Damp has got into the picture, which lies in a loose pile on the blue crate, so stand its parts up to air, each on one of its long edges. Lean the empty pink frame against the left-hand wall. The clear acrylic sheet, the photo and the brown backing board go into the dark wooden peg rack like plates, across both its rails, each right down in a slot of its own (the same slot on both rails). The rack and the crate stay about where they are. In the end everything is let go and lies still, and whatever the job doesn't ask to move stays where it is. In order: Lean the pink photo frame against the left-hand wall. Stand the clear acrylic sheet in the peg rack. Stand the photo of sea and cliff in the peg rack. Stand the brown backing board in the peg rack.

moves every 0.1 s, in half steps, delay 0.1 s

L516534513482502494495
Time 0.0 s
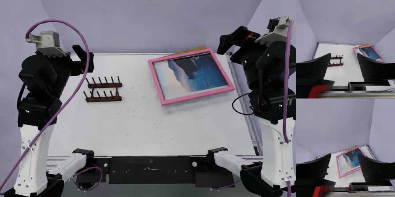C559 R570601368504499600595531496093 L438615366511505599598480490093

L533566525466504487495
L560598542449506485489
L582618557439510482493
L596628561433510485488
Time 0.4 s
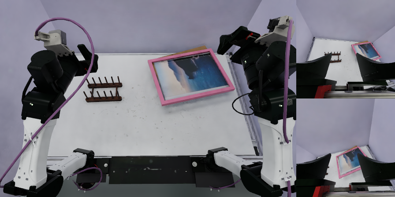C559 R570601368504499600595531496093 L445626372516523596596474491082

L598626554433506485493
L599622546437504487488
L600608537443502484493
L600608537445498486488
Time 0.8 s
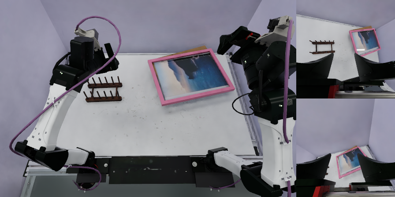C559 R570601368504499600595531496093 L462649383522555581594467497069

L604612536445498486492
L607618534446498487491
L609622530446498487495
L610620524447496486500
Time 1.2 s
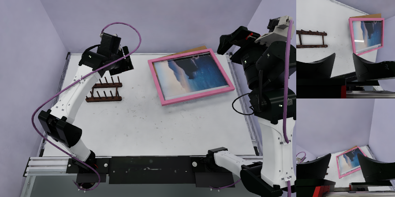C559 R570601368504499600595531496093 L477669391523575562593465508058

L611618523449496485500
L606616519453496487500
L602614517457496489500
L583594510467498491500
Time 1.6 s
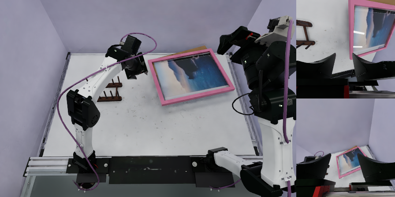C559 R570601368504499600595531496093 L493690398525586544591464518058

L566572505475498492500
L539532494484500493500
L524500491492500494500
L512486490496500495500
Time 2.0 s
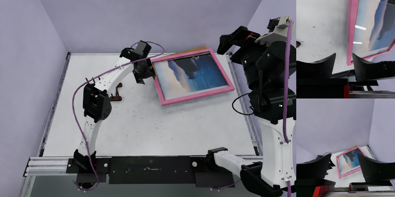C559 R570601368504499600595531496093 L500701400526590535591464523058

L510484490
L508488488
L508490488
L507496487
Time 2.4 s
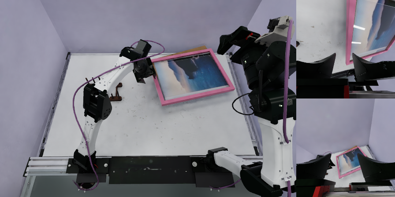C559 R570601368504499600595531496093 L501699400527589536590463523058

L505500491
L503500495
hold
hold
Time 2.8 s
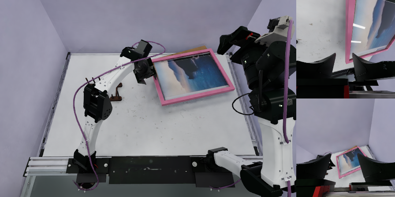C559 R570601368504499600595531496093 L502699399528590534590463523058

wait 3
L512514511500502497500
L525528521501504494500
L537546529499504493500
L541556534499504493500
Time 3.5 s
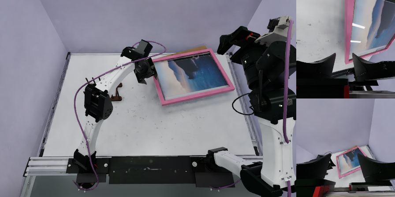C559 R570601368504499600595531496093 L503702400529590533590462523058

L538552531502504493500
L533534525502504493500
L529520520505504493500
L526512520506502495500
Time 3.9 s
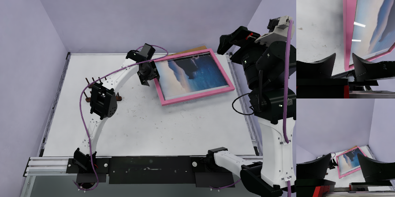C559 R570601368504499600595531496093 L507710403531590531590462522058

L521514516506502495500
L517518515505502496500
L516518513
L513522513
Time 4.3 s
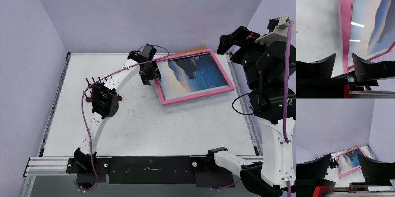C559 R570601368504499600595531496093 L509712405532589532589460521058

L514524511
L513522510
L512514508
L512506508
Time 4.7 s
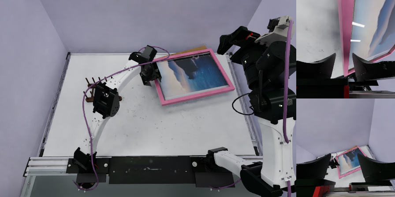C559 R570601368504499600595531496093 L510715406532590531590461521058

L509500508
L509500508
L508500506
L508500506
L507502505
L505502503
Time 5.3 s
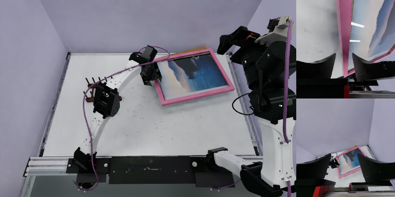C559 R570601368504499600595531496093 L511715407533589533589460521058

L503504500
hold
hold
hold
